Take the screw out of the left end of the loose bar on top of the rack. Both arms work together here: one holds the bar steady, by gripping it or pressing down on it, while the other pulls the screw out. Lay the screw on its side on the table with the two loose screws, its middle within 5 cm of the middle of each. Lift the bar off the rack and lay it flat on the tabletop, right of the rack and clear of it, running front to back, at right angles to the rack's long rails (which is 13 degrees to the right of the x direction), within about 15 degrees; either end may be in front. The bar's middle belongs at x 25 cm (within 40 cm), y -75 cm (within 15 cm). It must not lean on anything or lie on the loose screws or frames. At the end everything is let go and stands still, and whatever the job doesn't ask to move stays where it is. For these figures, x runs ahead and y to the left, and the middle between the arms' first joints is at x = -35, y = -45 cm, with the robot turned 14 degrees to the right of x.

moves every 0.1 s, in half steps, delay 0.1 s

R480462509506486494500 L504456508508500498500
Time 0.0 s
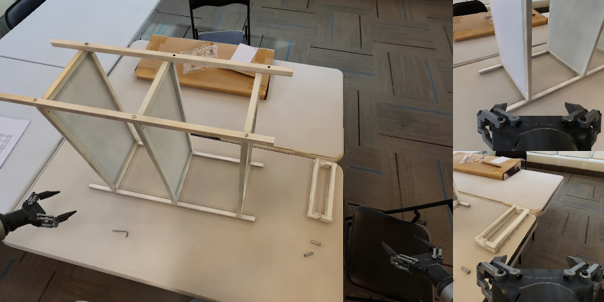C557 R629709309487559579599499517102e597674169 L369710337555556562576498435102e371664212

R459424516509474489500 L509414516516498493500
R453404521511470485500 L513394519520498493500
R451406523511470485500e548452505 L513394519520498493500e493476484
R451408525509472487500e551448511 L515392519522500493500e487470485
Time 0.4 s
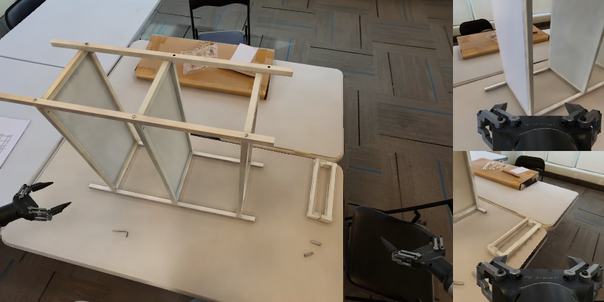C557 R621695312477555580594491533102e602670170 L371694340556546569577501436102e371664211

R451410523507474486500 L513400515518500495500
R449410525507474486500 L515396513520500493500
R447408527507474486500 L517392513520500493500
R446410529505476488500 L519394511520502493500e494488500
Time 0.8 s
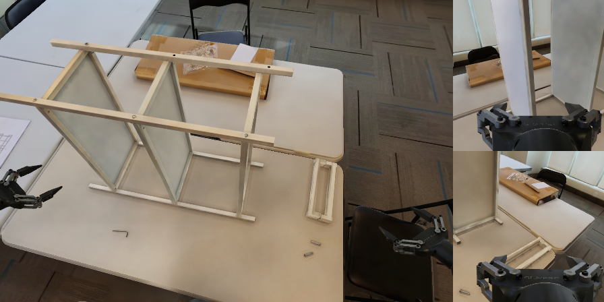C557 R610677316467554578585481549102e612661174 L374672343558533574577506437102e370661210

R444410531505478488500e552434533 L519394511520502493500e490484501
R442414531505478486500e552426535 L517398511518504495500
R442418529505478486500 L519396513520504493500
R438420532505480488500 L521394517520504493500
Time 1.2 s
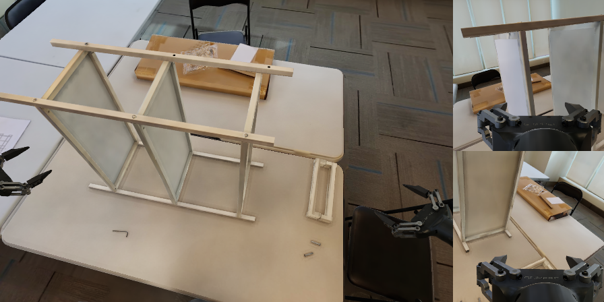C557 R598659322459554574574472561102e622648182 L377651346561519577577510437102e369660211

R438422532505482488500 L521396519518504493500e485490525
R434426532505482488500 L523394525518506493500e478482531
R434426534507482486500 L522402527516506493500
R434430534505482486500 L522406537514506493500
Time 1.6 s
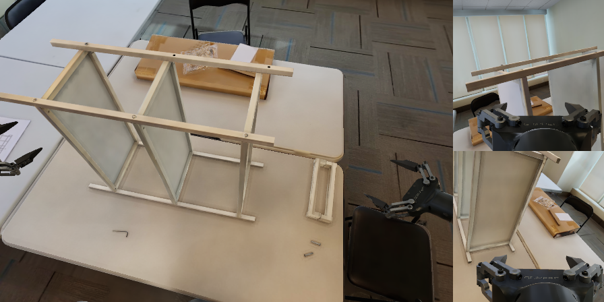C557 R585643329454554570563464569102e629630190 L382629350565505576575514435102e365658218

R432432536505484488500 L523406545512504495500
R432438538505486490500 L527410553512506495500
R430442538505484490500 L527414557510506495500
R428444542505486490500 L528426565506504496500
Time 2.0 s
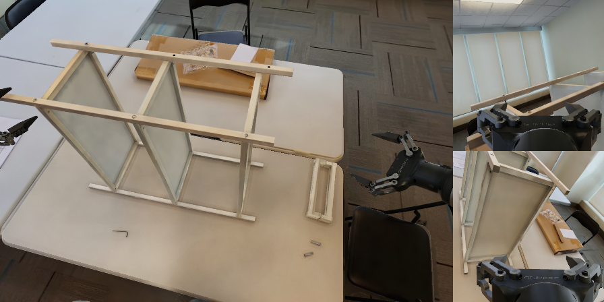C557 R570628336449554567552457574102e631605200 L388610360568496573573517434102e361654230

R426446544505488490500 L532432568506504496500
R432456538506488492480e483432557 L530448566
R442464535506490494480e485450551 L525462561500504498500
R448468533506492496486 L523468555
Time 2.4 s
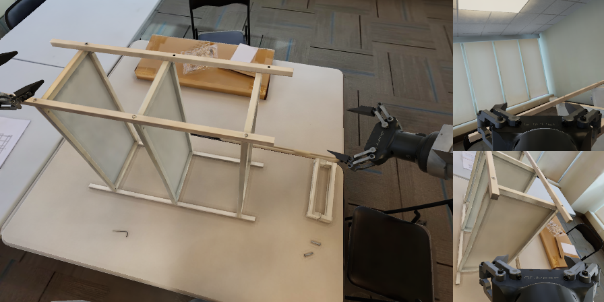C557 R556618344447554565543451576092e628587211 L395597373570492571571517432102e357645243

R446468531506490496471 L521472559
R444470533504490498474 L523472559496502500500
R446472535504492498482 L525474559
R446474535506494496484 L523476561494498502500
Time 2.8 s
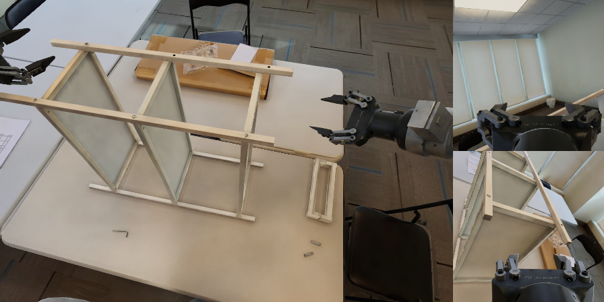C557 R545612350444553563537448577060e624579220 L401591385571493570570516430102e355636253

R444474535506492496487 L526484563492498502500
R442476533504492498491 L527482561492500502500
R442478535504492498500 L526490565488496505500
R440480535506492498500 L524492567484494507500
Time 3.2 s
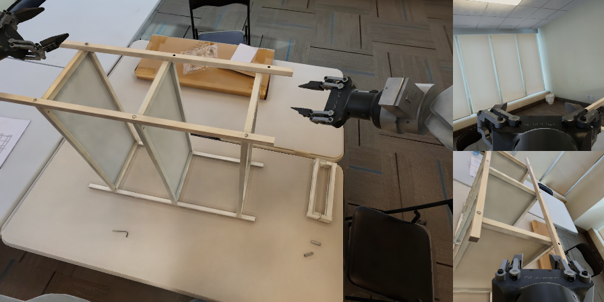C557 R533607357441552562532444577046e618572230 L407587397571498570570514430102e355625263

R442480537506492498500 L528492563484496509500
R442484535506492500500 L517498553482492509460
R438486540506494500500 L511508547478488509460
R440490535504494500500 L510508541481488511460
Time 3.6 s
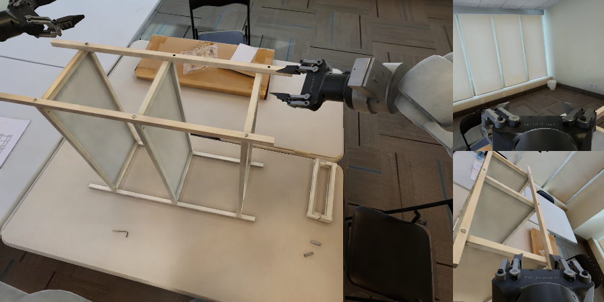C557 R521603364439550561527441576046e612567240 L412586408567512573573509432084e358614272

R438490536504492498500 L503512524483488511460
R438492540506492500500 L493518510480486509462
R440494539506494500500e469498554 L492522504482486509474
R440502537504494500500 L494524492482486509489
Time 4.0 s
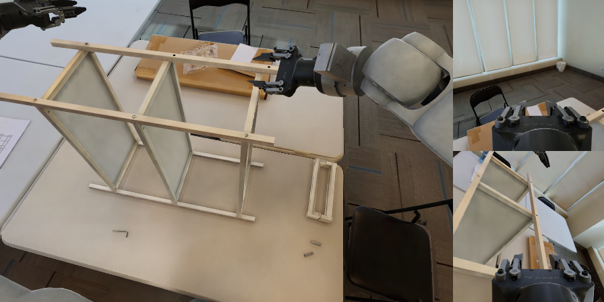C557 R509601372436549559523438575046e605564250 L411590413558527577579505438031e360607276

R438502538506494500500 L483532481482484509500
R440506537506492500500 L469540476481480511500e504396430
R440510537504492500500 L460546468478476509500e508396421
R440512541504494500500 L454552463478472509500e512406421
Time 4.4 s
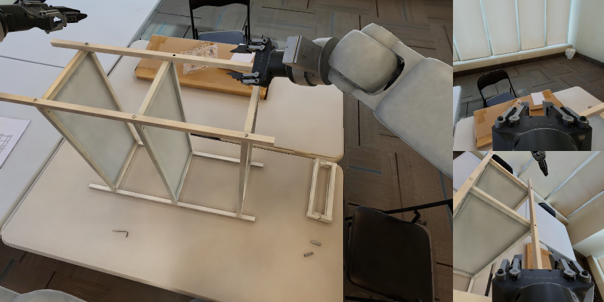C557 R497602379433547558519435574046e598565260 L410594410550538578584502446025e361594269

R440514537504494500500 L460548464482476509500
R442518537506494502500 L478544473484480507500
R444522537506496502500 L485538481486478503500e526440466
R448526533504496500500 L487532483488480505500e526444472
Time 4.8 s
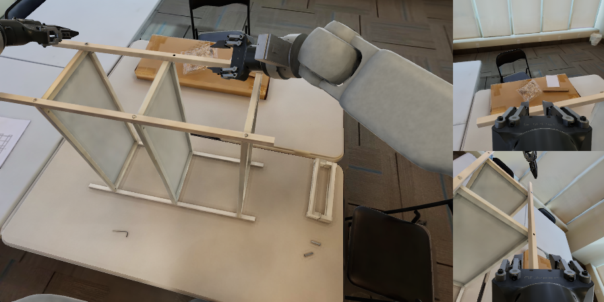C557 R485605387431544557516433572046e590566270 L403602405534549580592500461025e364580258

R465516520 L491522488492488504500
R473512518502498500500e490524529 L498518498494490502500
R473512518502498502500e492526529 L498516504496490500500e532452496
R471514516500496502500 L502514504496492500500e542440496
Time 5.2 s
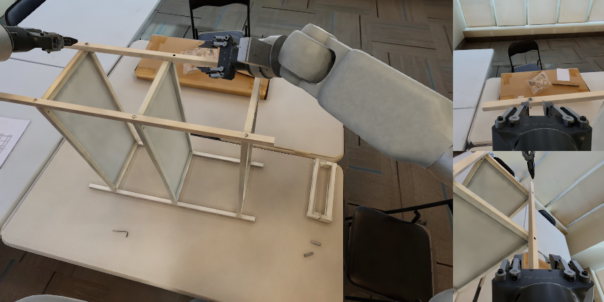C557 R478609391430543557515431571046e585569276 L401606403525554581596499471025e368572255

R479512513 L496514502494490504500
R485506513 L498514504496492502500
R484506509502498500500 L502510502498496500500
R486506507e501520514 L502506502498496500500e544452500
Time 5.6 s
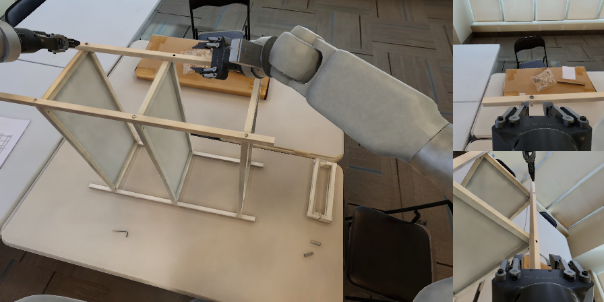C557 R474611394429543555514431571046e583572280 L401608404520556580597499477025e374564255

R488506507e503522514 L502504502498496500500e556438499
R488506505 L494508500496494504500
R490504507 L494514502496494502500
R490504505502498500500 L500508502e534470504
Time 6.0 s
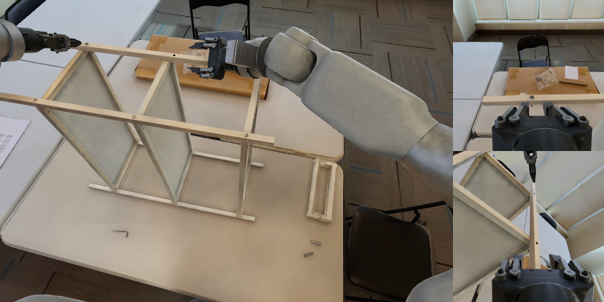C557 R472612395428542555513430571046e582575282 L401609405517557580598499480025e381556255

R496502504 Le532472500
L498502498
L498506498
hold
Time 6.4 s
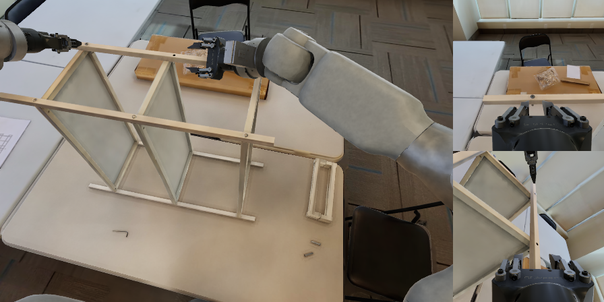C557 R471612395428542555513430570046e582575283 L401609405516558580598500481025e385553255

hold
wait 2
R494510508 L501504514
R491516517 L501506526
R493520518 L502504528
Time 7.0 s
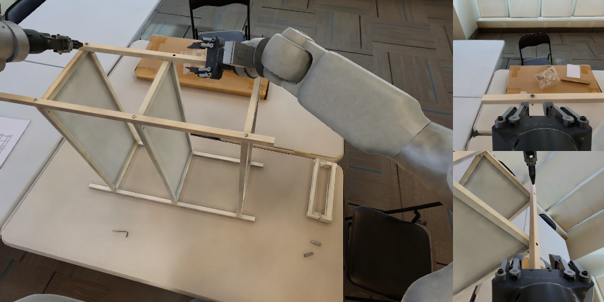C557 R470613397428542555513430570046e581576284 L401611406516558580598500481025e386553257

R499512512 L499498518e533480518
R499510510500502500492e503520512 L499498514e537476516
R497508510500500500492e503524512 L493500514
R494508508498500502495 L495504516
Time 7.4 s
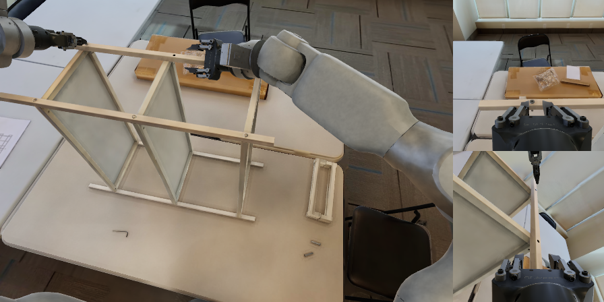C557 R469616399428542555512429570042e580579286 L402611410516558580598499481025e390550261

R499506510 L499500516
R496508506 L501498516e525488517
R496508508 L499498514e529486516
R496506508 L495500510
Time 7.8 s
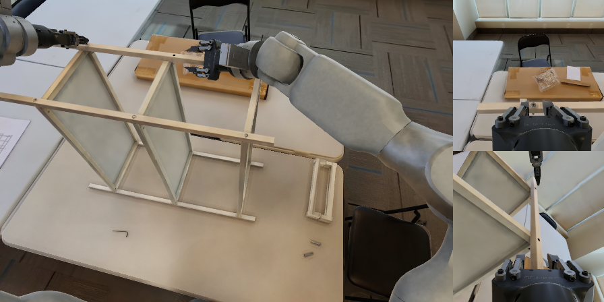C557 R469617401428542555513430570039e579581288 L402612413517558580598499480025e392549264

R498504504500500500461e504516508 L494500506
R502502502500500500461e506514506 L498498502
R502500500498500502473 L498496502
R504500500498500500478 L498496502
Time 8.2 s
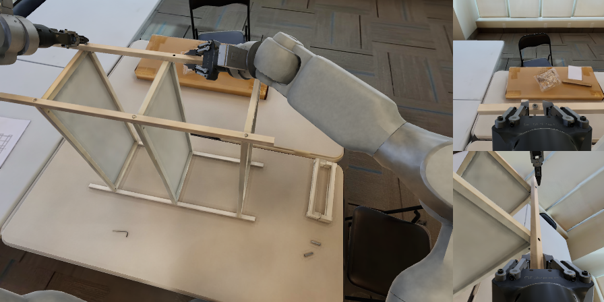C557 R468618402428542555513430570022e579583289 L402613413516558580598499481025e394549265

R504500500500500500478
R502500500500500500478
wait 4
L502510504
L504522508
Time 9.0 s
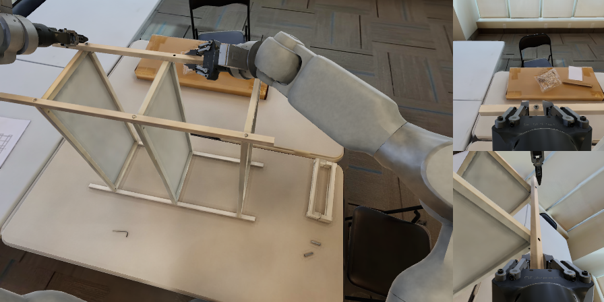C557 R468618402428542555513430570022e579583289 L402612414516558580598500481025e394549265

L504524506
L504524500
L504516498
L502514498e512494505
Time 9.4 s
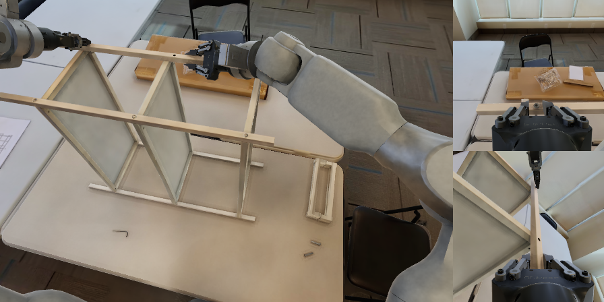C557 R468618402428542555513430570022e579583289 L402616415516557580598500481025e394549267

L500508500500500500495e514492505
L498506498500500500495
L500506498500500500492
L502504498498500500492
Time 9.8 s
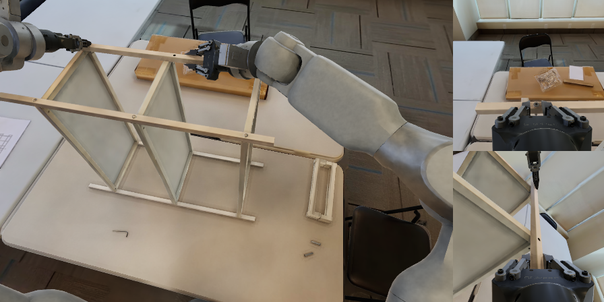C557 R468618402428542555513430570022e579583289 L402617415516557581598500481020e396548267

L500504498498500500492
L500504498500500500493
L500504500500500500495
L500502500500500500495
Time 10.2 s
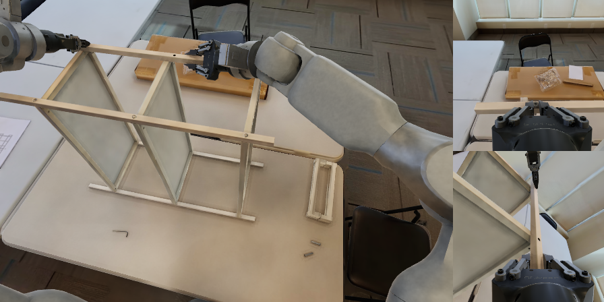C557 R468618402428542555513430570022e579583289 L402617415516557580598500481010e396548267

L500502498500500500495
L500502498500500500495
L500502500500500500495
L498494500500500500506
L498488500
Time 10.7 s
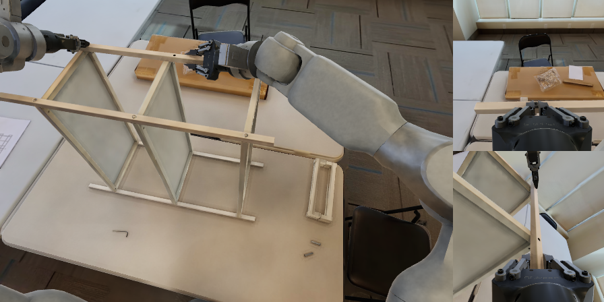C557 R468618402428542555513430570022e579583289 L403617415516557580598500481009e396548267

L500476500
L500464502
L500448504
L502438504e528484496
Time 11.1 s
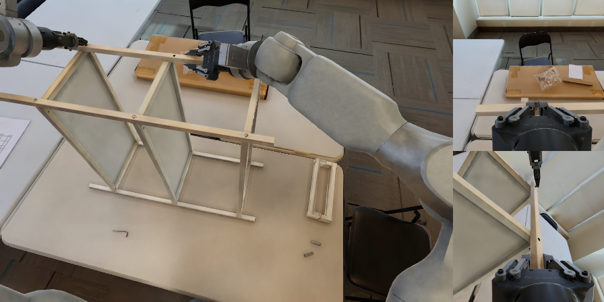C557 R468618401427542555513430570023e579583289 L402614414516558580598499481009e397548267

L500440492e527480486
L493448480
L490464472
L494474472
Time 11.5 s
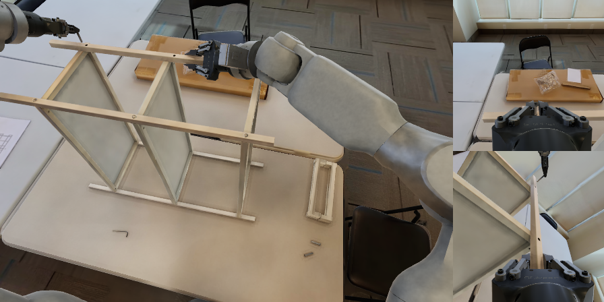C557 R468618401428542555513430570022e579583289 L401604412516558580598499481009e400545264

L499484474e521484479
L499486480e527482486
L497488486
L497490488
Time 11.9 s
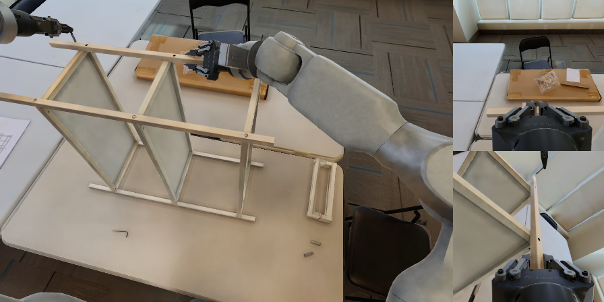C557 R468618401428542555513430570022e579583289 L401601407516558580598500481009e403542259

L501488488
L501488488e524488493
L499490488e528486494
L498492492
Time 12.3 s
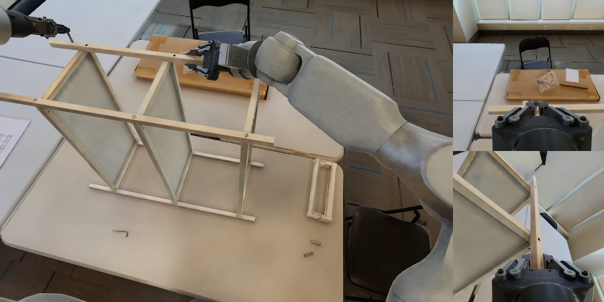C557 R468618401428542555513430570022e579583289 L400600404516557580598499481009e405541257

L500496496
L502494498
L502494500
L502492500
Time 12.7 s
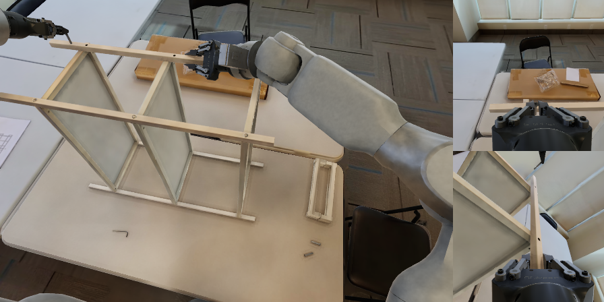C557 R468618401428542555513430570022e579583289 L400600404516558580598499481009e406540257

L502492500
L502494502
L502496502
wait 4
R514474499500506502490 L505494482502506502500
R530448498498510502490 L512490463504512504500
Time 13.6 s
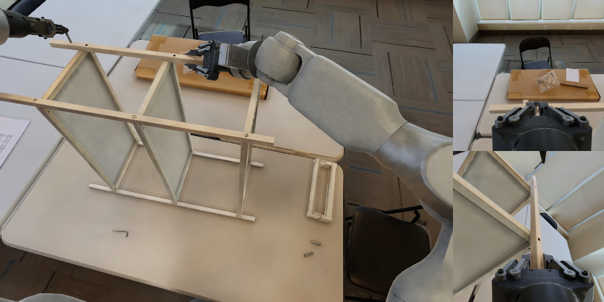C557 R469618402428542555513430570022e579583288 L400599403516557580598500480009e406540256

R530436496500508502490 L510492461504512504500
R538438494500510504490 L512496463504510504500
R552452491498514504490 L514496461506512504500
R558454493498516504490e542494472 L514494459506512504500
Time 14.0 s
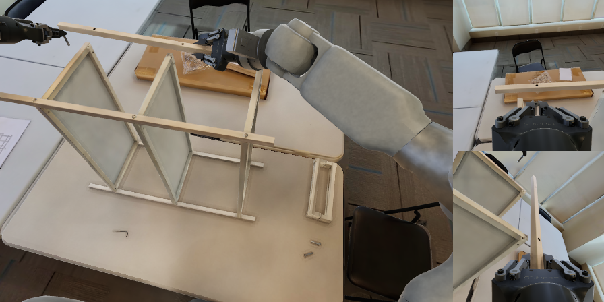C557 R477609401432542560520432570022e583579284 L403597396521554581596504472009e405540248

R558456493498516506490e542498472 L512498459504512504500e498500462
R558458491498516508490 L514496459504512504500
R560462491498516506490 L512496461504510504500
R560464493498516506490 L514498461504512504500
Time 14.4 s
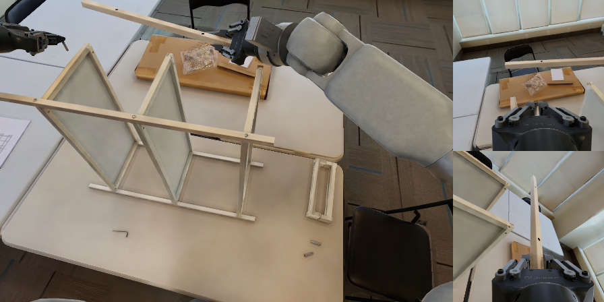C557 R490602401439542568532434568022e591578278 L405595388527552581593509464009e404540240

R564470492498516506490 L518500459506512504500
R564474492498516504490 L516498461506512504500
R566478494498518506490 L518502459504512504500
R566482494498518506490 L516502459504512504500
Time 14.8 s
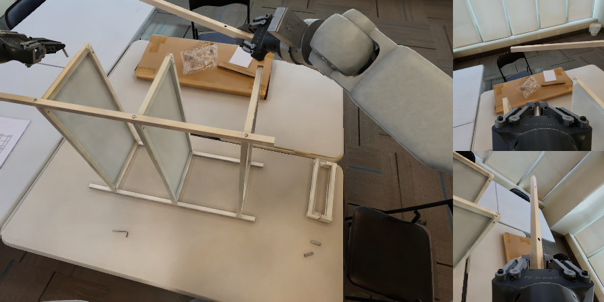C557 R504598400447541574543437565022e598576272 L408594380533549581589513456009e402541232

R564488494498516506490 L518502461506512502500e482516461
R566494494498516506490 L518502463506512502500e480518461
R568502494498516506490e526492462 L520504461506512502500
R566504494498516506490e522488463 L520504461504512504500
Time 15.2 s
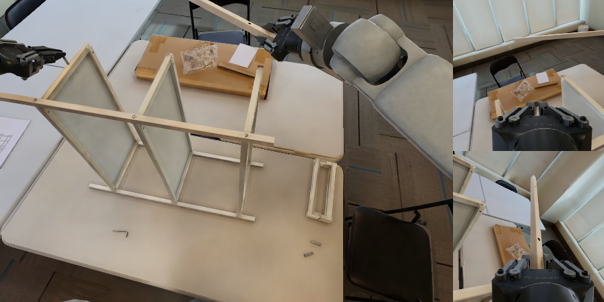C557 R518597400455541580553441560022e604577266 L412593373539546580584518449009e400544225

R566508494500516506490 L520506461504512504500
R568514494498518506490 L520504463506512504500
R564520494498516506490 L518506463506512504500
R558526495498514506490e516496471 L520506463506512504500
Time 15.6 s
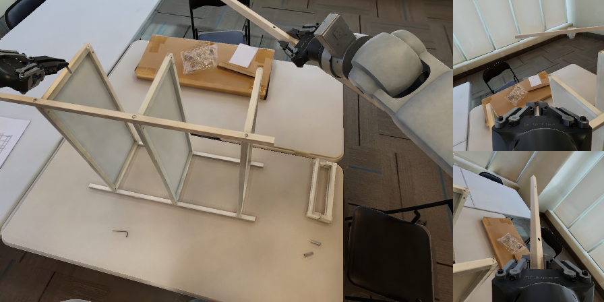C557 R532600399464540584563444553022e609577260 L416593365544543578579523443009e398546218

R560534493498516506490e514492469 L520508461506512504500
R558530493498516504490 L520508461506512504500e482524467
R552534491498514506490 L520510463506512502500e480526469
R549542489498516506490 L524510463506514502500
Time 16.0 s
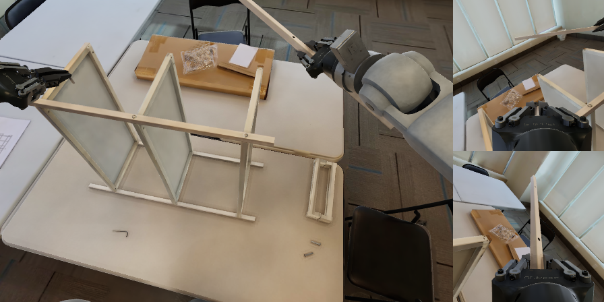C557 R545606399473540588571447546022e613578255 L419594358550541577573528438009e397550212

R547550489496516506490e511500479 L522512465504514504500
R537554486496514506490e507494482 L520510467506512504500
R535552486498514504490 L520512467506512502500
R531554484496512504490 L522516465506514502500
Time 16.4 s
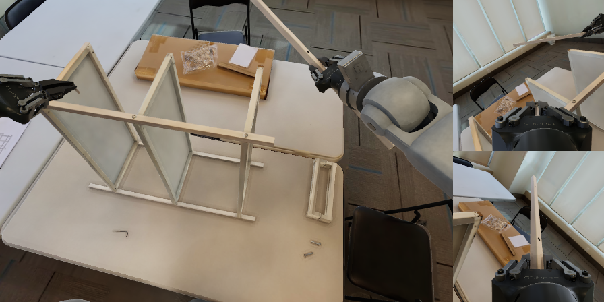C557 R555617397482541589579451538022e616580252 L424596351556539574566533433009e395554207

R523558483496512506490 L520516467506514504500
R521560483496514506490 L522516469506514504500
R517562481496512506490e502500496 L522516471506512502500
R513564481496510504490e500498498 L522518471504512502500
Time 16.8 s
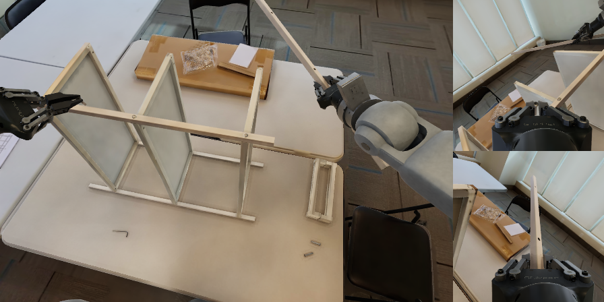C557 R561630394490543590584456531022e618583251 L427598345562536570558539429009e393557202

R513562481498512502490 L522520469504514502500
R507562480498510504490 L523518473506514502500e479526487
R507568478496510506490 L523520473506514504500e477526489
R507568480496510506490 L524520473506514504500
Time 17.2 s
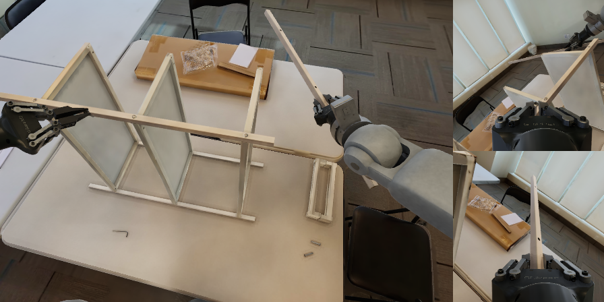C557 R565643390497545589588458524022e619585251 L432601339567535565550543425009e390561200

R503564480496510504490 L523520475504514502500
R503564478496510504490 L523524477504514502500
R499566478498510504490 L523524477506514502500
R499568478498510504490 L525524479506512502500
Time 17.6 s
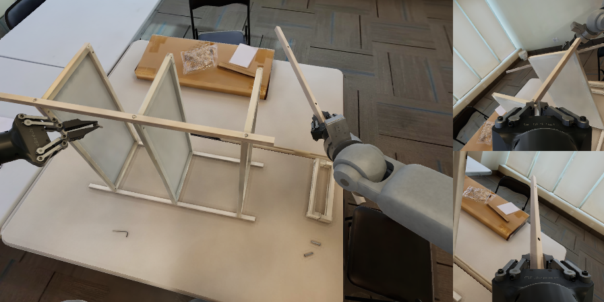C557 R567656386503547588591461517022e620590253 L436605334573534560542547423009e387565199

R495568478496510504490 L525524481504512504500
R495566478496510504490 L525524481504514504500
R493564478498508504490 L523524481506514502500
R495568476498508502490 L525526481506514502500
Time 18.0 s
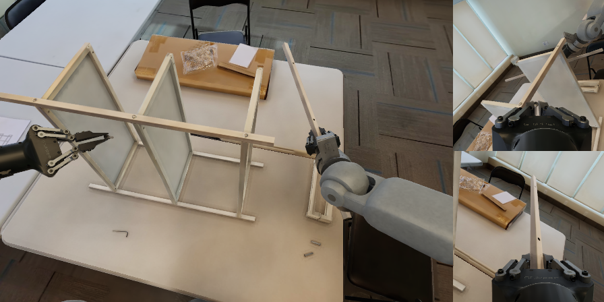C557 R568670382510549587593464510022e620595258 L440610330577534554533552421009e385567199

R493570476498510502490 L527526482504514502500
R491566478498510502490 L525526485504514502500e469528510
R489566477496508504490 L525526487506514504500e465536510
R491568476496508504490 L527524486506514502500
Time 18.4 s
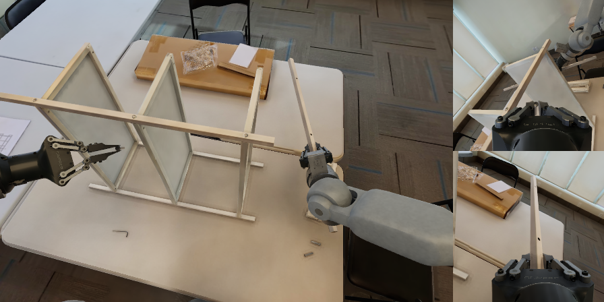C557 R568684377516550585594465503022e618601263 L445615327581533548524556420009e380571201

R491566476498510502490 L527524486504514502500
R489566479498510500490 L527528486504512504500
R487568479498508500490 L527528488506514504500e463542516
R489566481498508502490 L529528486504514502500e457550518
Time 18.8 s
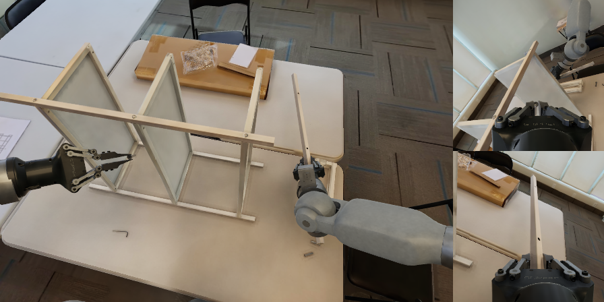C557 R567698372522552583594466497022e615608269 L450620324585534541514560421009e375575204

R489566481498510500490 L529524488506514502500
R487566481500510500490 L530528490506514504500
R483566481500508500490 L530528490504514502500
R483568483498510500490 L530530490504512504500e468540528
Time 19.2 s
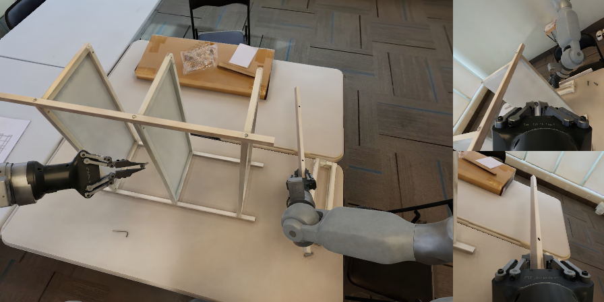C557 R566711368528553580593466490022e610617276 L456626322588534534505564423009e369582209

R481566485500510498490e447526551 L530532490504512504500e466548530
R479564487500508498490e439518554 L531526490506514502500
R479564491500506496490 L531530490506514504500
R482566493500508498490 L535532490506516504500
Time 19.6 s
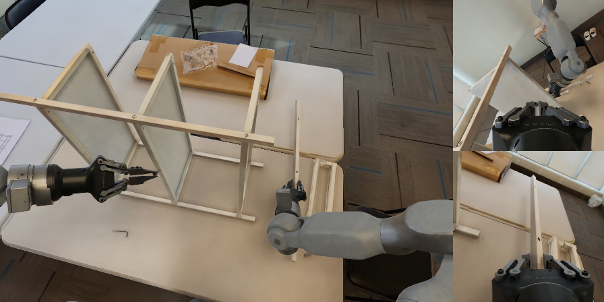C557 R563725364534553578592464484022e601624285 L461632321589536527496567426009e363588215

R484558493500506498490e442526537 L531528490504514504500e476534539
R488558497e444518535 L534532492504514504500e474538544
R492558504502502498490 L542538492508516506500
R498554502 L547544489508518506500
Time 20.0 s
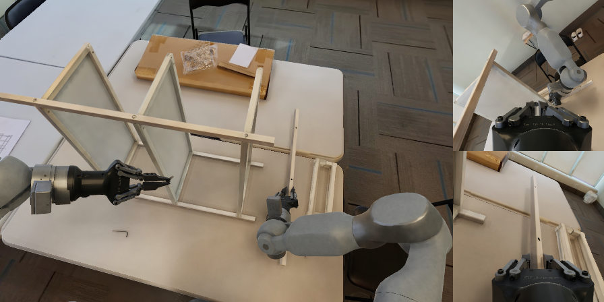C557 R560737363538553576591463480022e591630291 L468639320590538520486570430009e358594224

R498544500 L545544489506518506500
R498520504502500500515e473496516 L546542491506516506500
R498504502502498500515e473482518 L546540491508516506500
R492486508502498500514 L547540489508516506500
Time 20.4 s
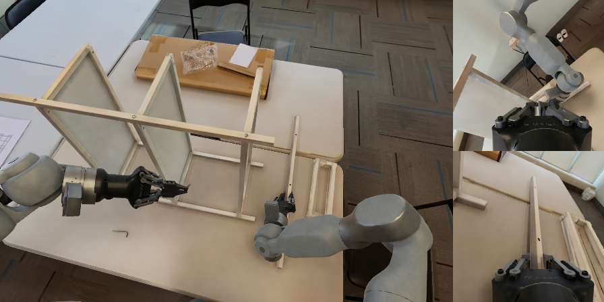C557 R560745362539553576591463479027e587635293 L477648318590542511474573437009e355600236

R492482504500500500506 L548542491508514506500
R480460503 L544538492508514506500
R472444504 L538532492506512504500
R470444508 L530524494504508504500
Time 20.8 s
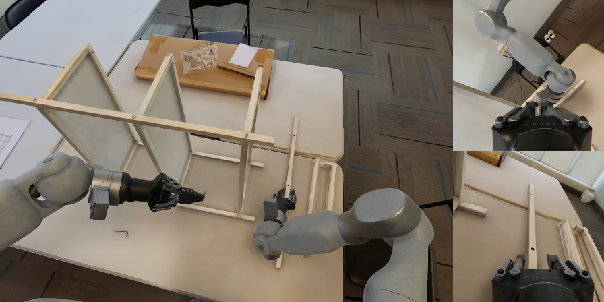C557 R559739363539552576590462479037e585630294 L486656317589545505465575444009e354607249

R486454503e496454506 L522520497504506502500
R502460498e502454502 L518516495504506502500
R506466498 L516512495502506502500
R506476498 L514510497
